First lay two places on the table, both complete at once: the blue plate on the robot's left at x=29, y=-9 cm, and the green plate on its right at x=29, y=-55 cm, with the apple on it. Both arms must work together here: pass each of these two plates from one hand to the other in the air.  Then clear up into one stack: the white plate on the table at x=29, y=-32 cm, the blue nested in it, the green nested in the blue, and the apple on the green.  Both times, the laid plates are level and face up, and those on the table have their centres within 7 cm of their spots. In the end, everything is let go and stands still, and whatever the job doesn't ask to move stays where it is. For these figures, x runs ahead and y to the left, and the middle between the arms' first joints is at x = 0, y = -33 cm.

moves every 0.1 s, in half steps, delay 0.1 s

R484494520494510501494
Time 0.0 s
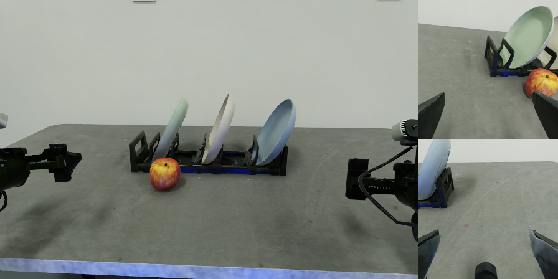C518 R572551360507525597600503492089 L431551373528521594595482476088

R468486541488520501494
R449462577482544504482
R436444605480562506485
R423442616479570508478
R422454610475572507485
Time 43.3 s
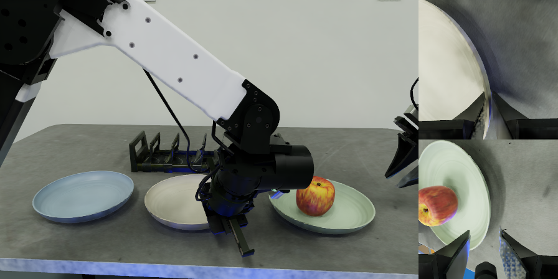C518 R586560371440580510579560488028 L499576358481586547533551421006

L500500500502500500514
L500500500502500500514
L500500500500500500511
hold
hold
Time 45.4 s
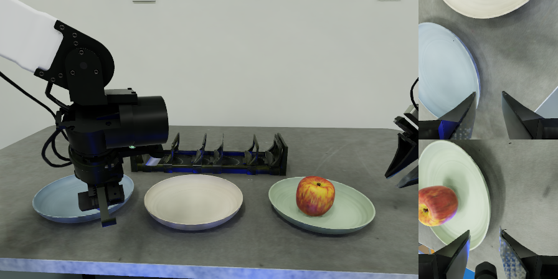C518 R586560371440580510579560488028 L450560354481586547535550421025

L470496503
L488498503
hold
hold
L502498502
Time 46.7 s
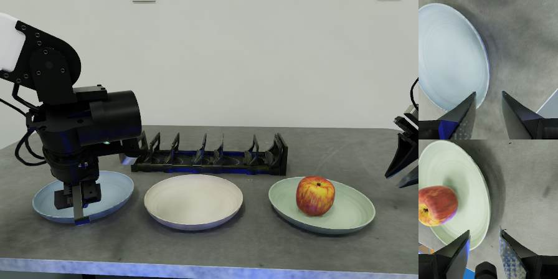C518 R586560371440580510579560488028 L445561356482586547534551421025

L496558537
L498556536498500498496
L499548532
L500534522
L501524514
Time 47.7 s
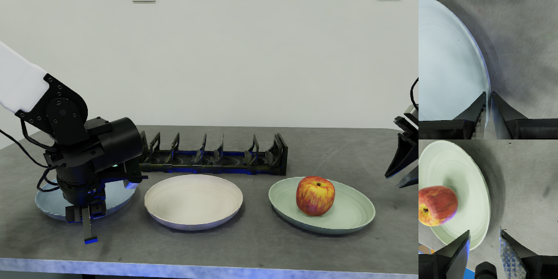C518 R586560371440580510579560488028 L443574364481586547534551421006

hold
L506486497
L508472499
L514446499
L522428498
L552442495
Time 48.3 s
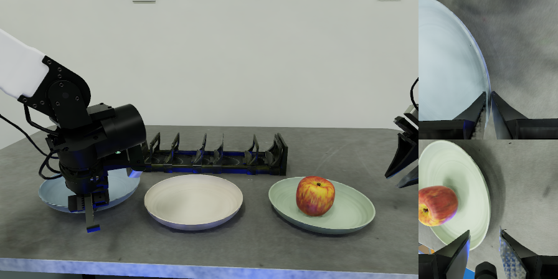C518 R586560371440580510579560488028 L447566364484587546533549419006

L576462493
L602486490502496504496
L616492491504494502496
L622498492506494501496
L620496492506494501496
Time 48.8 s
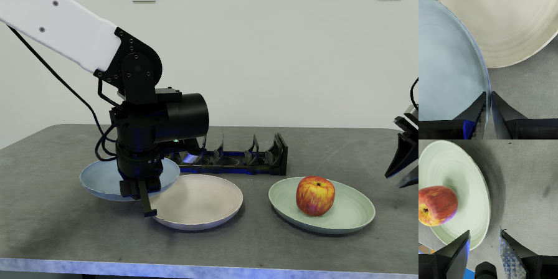C518 R586560371440580510579560488028 L473562361483588545532548418006

L618496494506494501496
L616496493506496501496
L588498495504496504496
L560496496504498504496
L520496502504498504496
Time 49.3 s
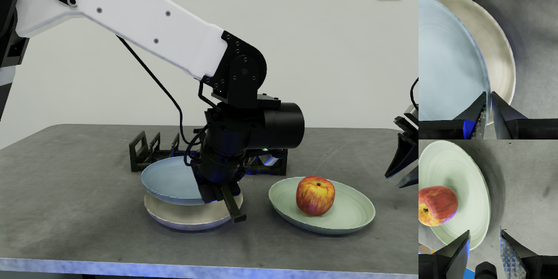C518 R586560371440580510579560488028 L499563359483587545534549419006

L502496502
L494496505
L496496504
L496496504
L496496504
L498498504
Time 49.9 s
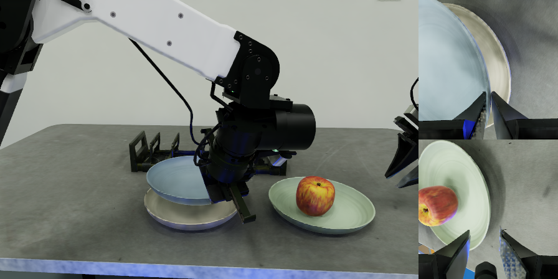C518 R586560371440580510579560488028 L500563359482587546534549420005

hold
hold
hold
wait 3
R494512501 L496506500
R486524499 L494514499
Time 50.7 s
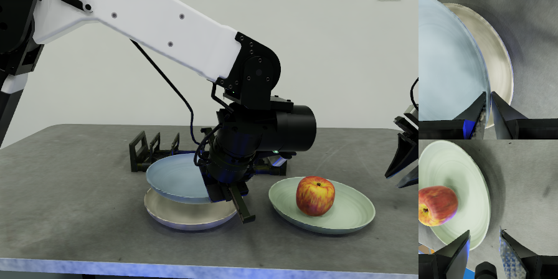C518 R586561370440580510579561488028 L499563359481586547533551420005

R472544503500502498500 L492526497
R465556508500504498500 L494530497
R465552513502504498493 L498526498
R469544515502504498493 L502516500
R477530512502502500494 L504508500500500498514
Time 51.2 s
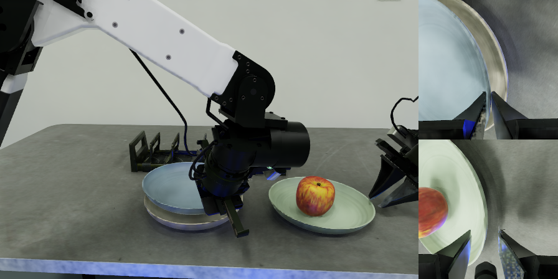C518 R579572370441580509579559486022 L498568359481586547533551420005

R485522510 L500506500500500500508
R495512507502502500480 L500506498490500497506
R496504504502500500481 L500506496481498494500
R496486504502500500493 L501506492462500486500
R492472505 L505506489450502481500
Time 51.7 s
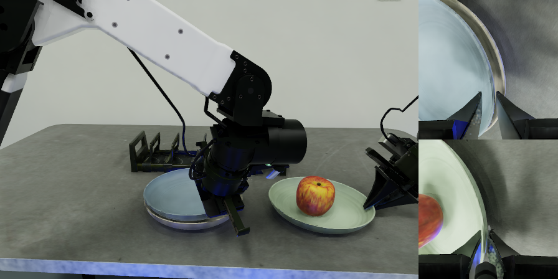C518 R577575371442581509580559486005 L498569359483591539536542417014

R486442503 L508494483452502481505
R480420502 L512484475458502484505
R456426502 L500456464473504489500
R432442503 L484438459485504493500
R398468506 L441440472492502499507
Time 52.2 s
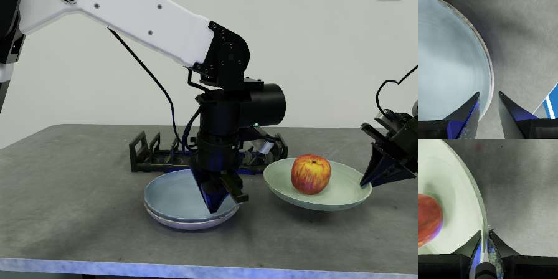C518 R570561372443582509581557487005 L497561355494599516539517410018

R376484508501504506496 L406452485494502499507
R365492515501504506496 L373472500494500501515
R367492519503506506496 L364482509494502499511
R367492521504506504496 L363490514494504499517
R369494521502506504496 L367490513496506496512
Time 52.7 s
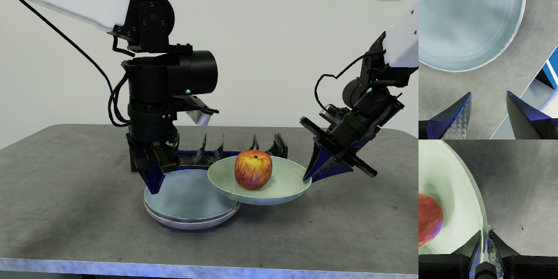C518 R540560372442581507580558487005 L467552356493599515541517410040

R372494523504506502496 L400494508496506496511
R373496520504508502496 L432496503496508496505
R401496518502506502496 L470502497494506497500
R430494521502506504496 L493502495494506497500
R466494517504506502496 L505504491494504497500
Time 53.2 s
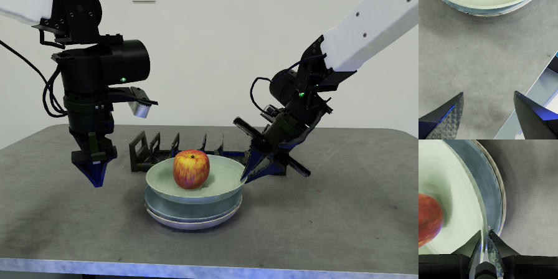C518 R515561374443582507580558485005 L451551359493598516540517410050

R485494514506504501496 L505504491496502496500
R495492513506502501496 L507502491495502494500
R495492511506500503496 L507502493495502494500
R495492511504500504496 L506502495
R495492511 L504502498
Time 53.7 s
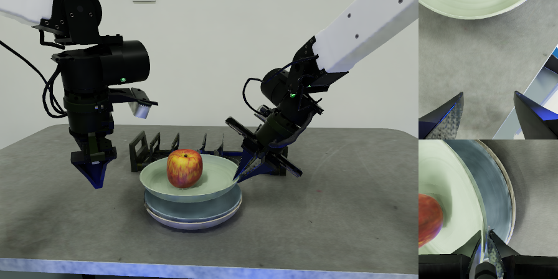C518 R513561375443582509580558485005 L452551358494599514539515409050

R497492508
R496494504
R498496502
hold
hold
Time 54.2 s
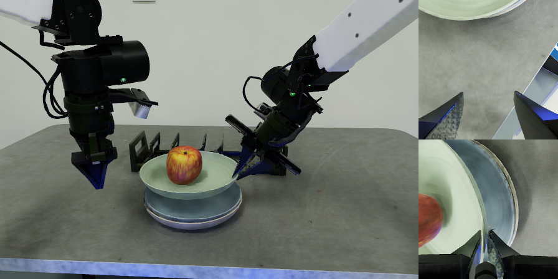C518 R513560376442581510580559485005 L452551358495599513539514409050

hold
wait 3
R502506498
R504514496
R504526496
R504530496
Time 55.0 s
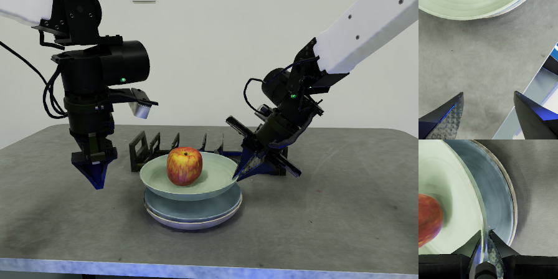C518 R513562375442581510579559485005 L452551358495599513539514409050

R502526498
R502518498
R500510500502500500514
R500506498500500500508
R502506498500500498505
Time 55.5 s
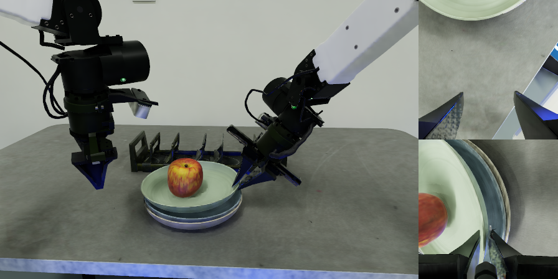C518 R513565375441580511579560486014 L452551358495599513539514409050

R504506498
R504506498
R504506498
R504506498497500490500
R506506497496500482500
R508508497494500464500
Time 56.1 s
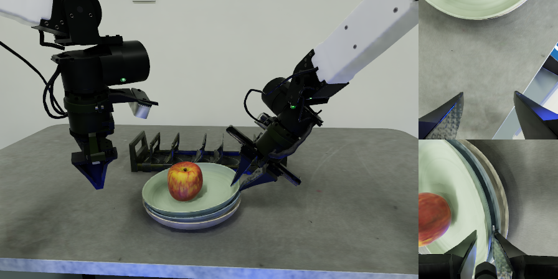C518 R513565375444583510581556485014 L452551358495599513539514409050

R510508497491500451500
R518502494491502449505
R527496489490502455505
R547476485493504469507
R565462482494502480500
